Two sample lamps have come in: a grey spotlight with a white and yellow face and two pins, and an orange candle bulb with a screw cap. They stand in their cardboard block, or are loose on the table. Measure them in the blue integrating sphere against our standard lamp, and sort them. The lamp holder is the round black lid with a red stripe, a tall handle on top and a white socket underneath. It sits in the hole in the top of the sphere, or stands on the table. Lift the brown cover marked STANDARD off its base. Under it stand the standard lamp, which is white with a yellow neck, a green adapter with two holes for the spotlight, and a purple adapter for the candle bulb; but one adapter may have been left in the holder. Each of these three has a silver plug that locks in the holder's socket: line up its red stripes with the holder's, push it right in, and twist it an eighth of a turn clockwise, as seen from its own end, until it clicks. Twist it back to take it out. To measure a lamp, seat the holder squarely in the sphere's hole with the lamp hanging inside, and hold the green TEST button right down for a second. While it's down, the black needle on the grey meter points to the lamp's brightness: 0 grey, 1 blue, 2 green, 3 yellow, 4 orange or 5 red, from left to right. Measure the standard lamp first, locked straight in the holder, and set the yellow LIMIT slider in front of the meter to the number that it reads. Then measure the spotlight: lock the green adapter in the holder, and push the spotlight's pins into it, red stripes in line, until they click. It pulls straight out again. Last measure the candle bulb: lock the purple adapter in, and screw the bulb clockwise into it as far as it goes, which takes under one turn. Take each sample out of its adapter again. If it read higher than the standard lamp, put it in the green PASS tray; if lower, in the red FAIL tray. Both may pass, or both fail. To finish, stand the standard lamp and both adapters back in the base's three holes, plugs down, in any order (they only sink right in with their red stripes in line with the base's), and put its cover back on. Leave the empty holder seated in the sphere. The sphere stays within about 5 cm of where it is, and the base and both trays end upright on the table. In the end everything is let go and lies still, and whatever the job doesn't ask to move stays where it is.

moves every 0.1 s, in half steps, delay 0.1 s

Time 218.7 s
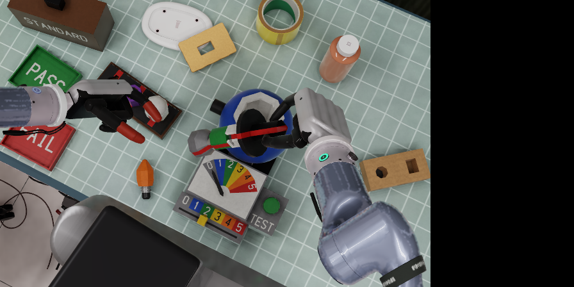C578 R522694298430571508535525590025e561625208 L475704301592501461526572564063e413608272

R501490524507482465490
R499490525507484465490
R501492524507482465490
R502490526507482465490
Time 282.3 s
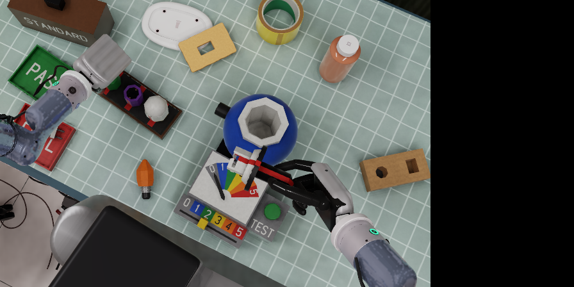C578 R525704281410500544530572563025e577643184 L446765344502600497562501579035e415659290

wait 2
L502500499500500500528
L502500499500500500528
L502500499500500500521
L502500499500500500506
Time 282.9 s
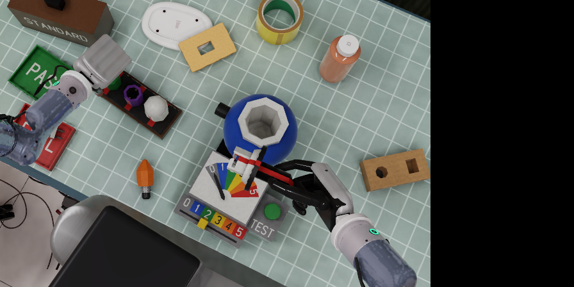C578 R525704281410500544530572563025e577643184 L446765344502600496562501579051e415658290

hold
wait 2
L500456500
L500412500
L510394497504498500500
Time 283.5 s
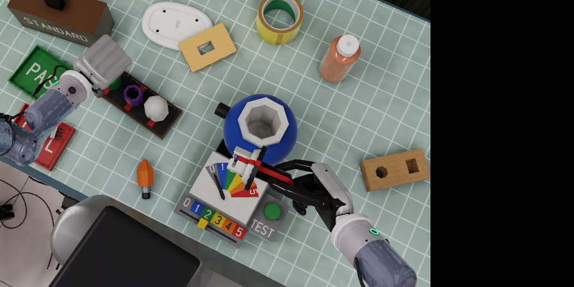C578 R525704281410500544530572563025e577643184 L447757343503600496562502578052e416652290

L521404483504496503500
L540454464503494501500
L548492463504494503500
L548516456501494502500
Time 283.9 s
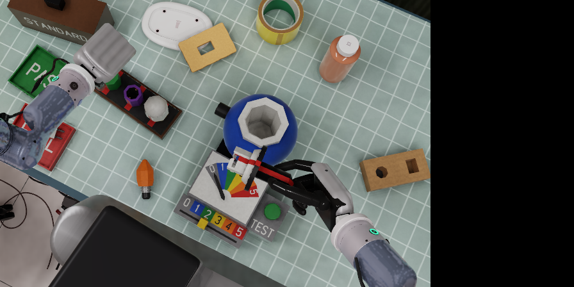C578 R525704281410500544530572563025e577643184 L454746338500600499559501581052e421641289

L531508476
L510520493
L500530500
L499534498
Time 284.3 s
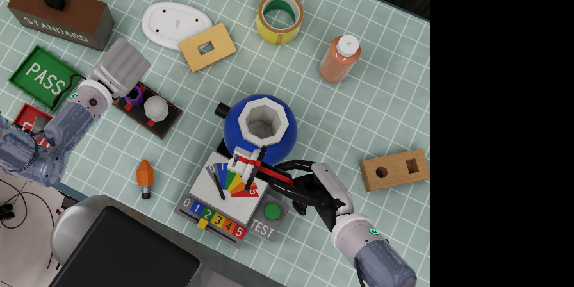C578 R525704281410500544530572563025e577643184 L458749335501600500558500582052e427644289

L500528500
L499520503
L498516501
L498514501
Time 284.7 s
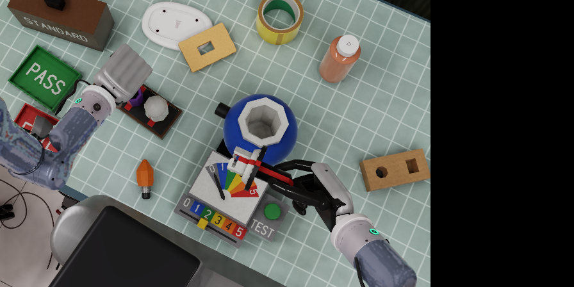C578 R525704281410500544530572563025e577643184 L458754335501600499558500582052e427649290

L498516501
L498514501
L498514501
L499508503
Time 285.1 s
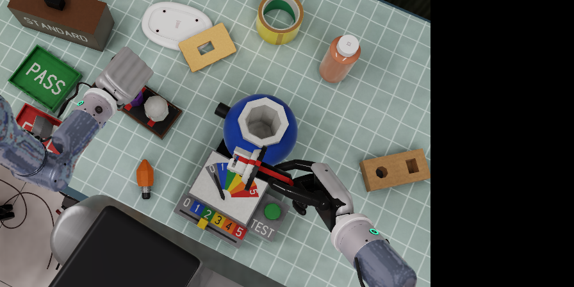C578 R525704281410500544530572563025e577643184 L458757334501600499558500582052e428652290

L496504502
hold
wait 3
L497512504
L497522504
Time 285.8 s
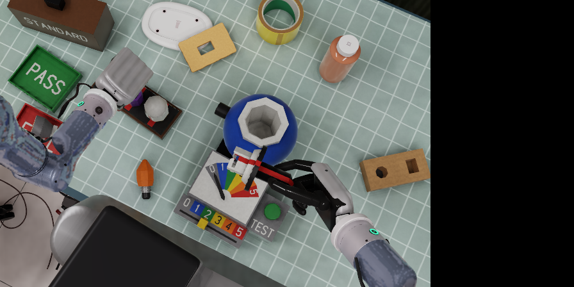C578 R525704281410500544530572563025e577643184 L458758335501600500558500582052e428654290

L498526501499500503500
L498522501
L498514501
L497512499
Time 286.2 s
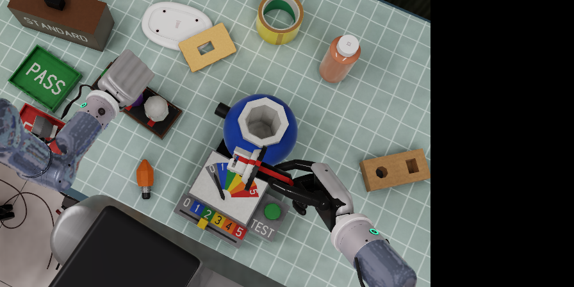C578 R525704281410500544530572563025e577643184 L458762335500600500558500582052e428657290

L499514498
L499516498
L500514500
L500510500
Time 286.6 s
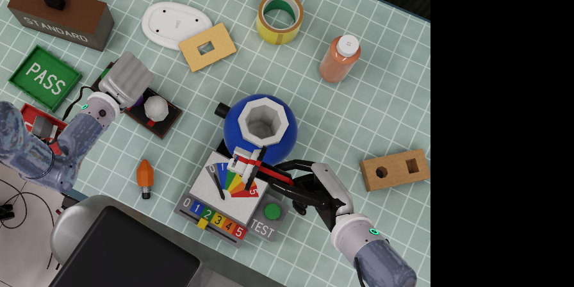C578 R525704281410500544530572563025e577643184 L458765335500600500558500582052e429660289

L499504498500500500460
L499502498500500500460
L499500498500500500470
L499502498500500500470
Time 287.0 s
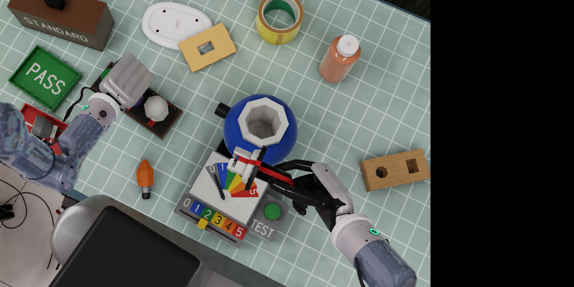C578 R525704281410500544530572563025e577643184 L458766335500600500558500582035e429661289

L499502498500500500470
L500500500
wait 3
L498488501
L498474501
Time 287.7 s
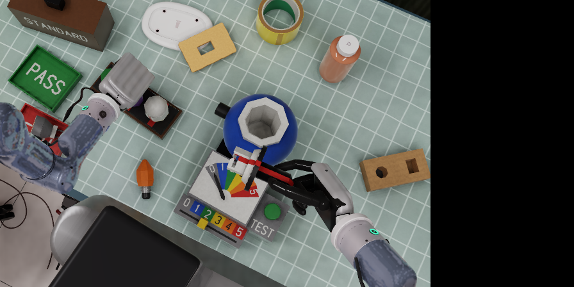C578 R525704281410500544530572563025e577643184 L458765335500600500558500582035e429659289

L499454503
L500442504
L502414504
L503392501497500499490
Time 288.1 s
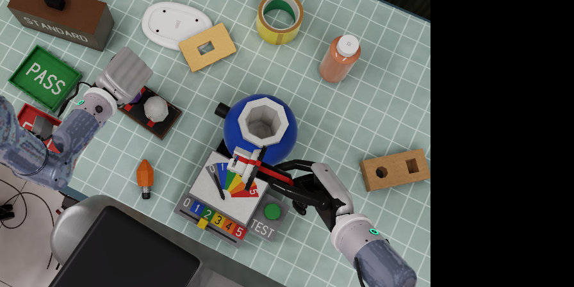C578 R525704281410500544530572563025e577643184 L458754335500600499558501582035e427648289

L510404497484498490490
L513428491472496485490
L515452486468496485490
L519466484467496483490
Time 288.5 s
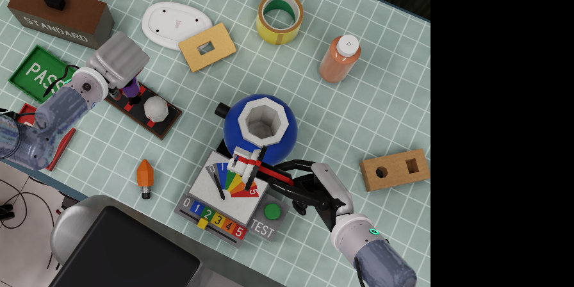C578 R525704281410500544530572563025e577643184 L460739332509598481556511582035e421630286

L517476485467498483490e441476489
L516478488470498484490
L517478489470496484490
L519478488468498485490
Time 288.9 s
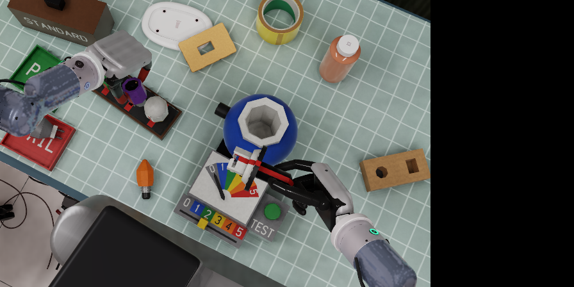C578 R525704281410500544530572563025e577643184 L464736328520590461556522580035e411626284

L516478488467498483490
L518478487469496482490
L520478486467496483490
L522480482466496481490
